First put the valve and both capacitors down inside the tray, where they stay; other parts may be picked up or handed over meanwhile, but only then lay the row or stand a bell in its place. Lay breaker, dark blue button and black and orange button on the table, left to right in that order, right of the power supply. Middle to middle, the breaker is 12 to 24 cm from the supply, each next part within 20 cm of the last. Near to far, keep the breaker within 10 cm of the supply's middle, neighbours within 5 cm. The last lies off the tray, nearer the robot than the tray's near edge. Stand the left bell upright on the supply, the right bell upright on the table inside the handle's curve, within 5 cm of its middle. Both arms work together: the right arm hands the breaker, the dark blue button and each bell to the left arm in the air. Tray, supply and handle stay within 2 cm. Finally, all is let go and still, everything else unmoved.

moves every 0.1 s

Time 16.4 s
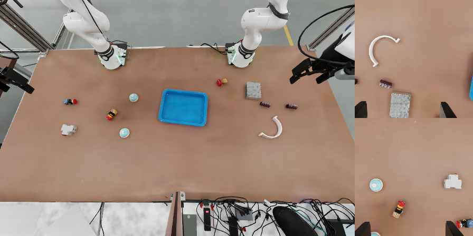C570 R357608315498599487400499508088e360566440 L614612326504600498400504503088e623564444

L498506505500500500483
L496512509500501501483
L491528523501504501484
L486542536502507502500
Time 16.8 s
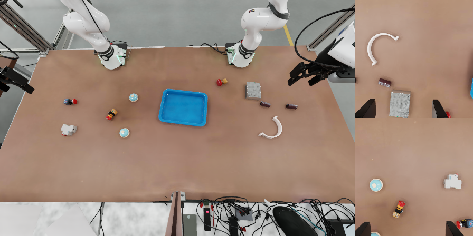C570 R357608315498599487400499508088e360566440 L613617327505600501400505504071e623564445

L480557553504515502500
L476566566506521502500
L475571573507526501500
L475573575508528501500
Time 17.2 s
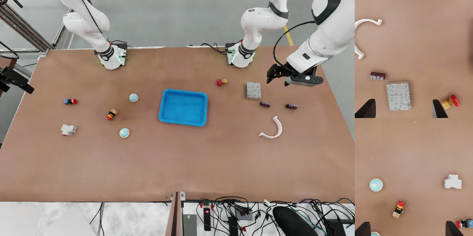C570 R357608315498599487400499508088e360566440 L607637343506599510403504526071e622563454

L475573574508528500500
L476573572508529500500
L477572570507529499500
L478572569507529498500
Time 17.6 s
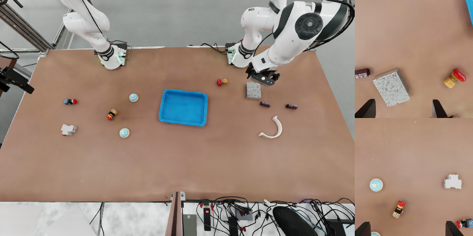C570 R357608315498599487400499508088e360566440 L599660363513597519416501554071e622563462

L479571568506529497500
L480571567505529495500
L482570565504530494500
L484569564504531493500
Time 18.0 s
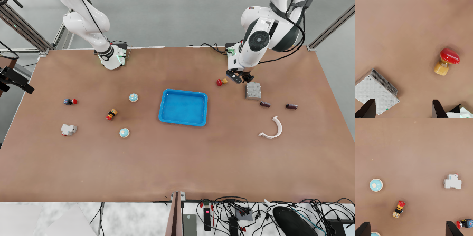C570 R357608315498599487400499508088e360566440 L590684384523595523435498576071e621563464

L486569560503530492500
L487571556503530491500
L488567547502524492500
L488563539502518494500
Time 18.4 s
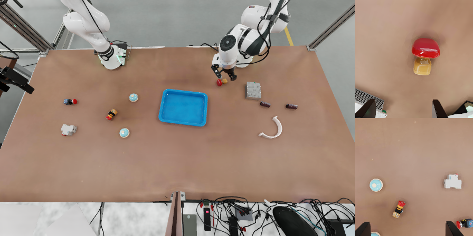C570 R357608315498599487400499508088e360566440 L585704402536592517458499591071e618563462

L491550526501510496500
L494539515500505498500
L498526506
L500517500
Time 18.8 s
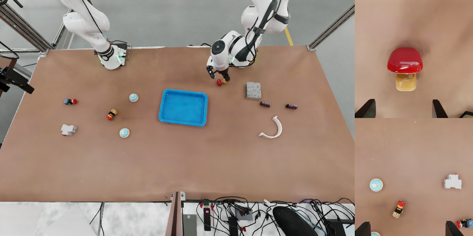C570 R357608315498599487400499508088e360566440 L583715408539590517464498593071e613564453

L501509498
L501505497
L502502496
L502502496
L502502496
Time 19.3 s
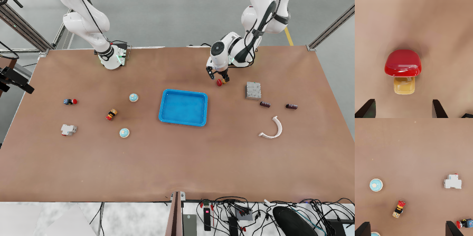C570 R357608315498599487400499508088e360566440 L583716409539590517464498593071e612564451

L502502496
L502502497
L502502499
hold
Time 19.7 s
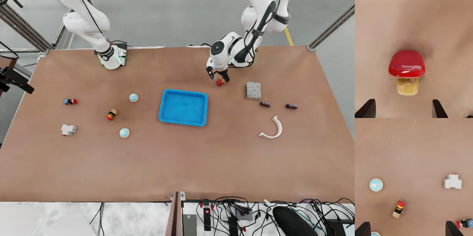C570 R357608315498599487400499508088e360566440 L583717408539591515464500593071e612564451

hold
hold
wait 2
L501507500
L502515501
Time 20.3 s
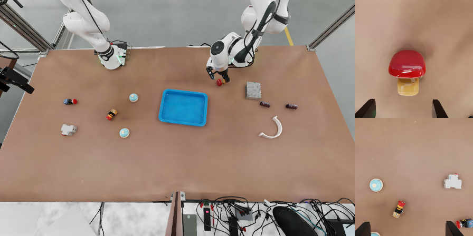C570 R357608315498599487400499508088e360566440 L583718408540591514465501594071e612564450

L503523502501501500500
L503528502
L502528501
L501528500
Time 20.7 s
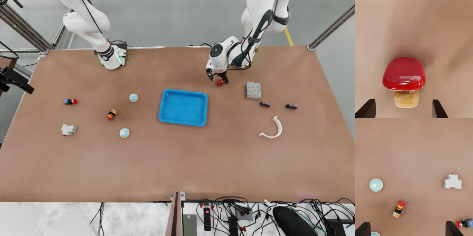C570 R357608315498599487400499508088e360566440 L584725408540591513466501594071e609565443

L500526499
L499524498
L498518496
L497512495
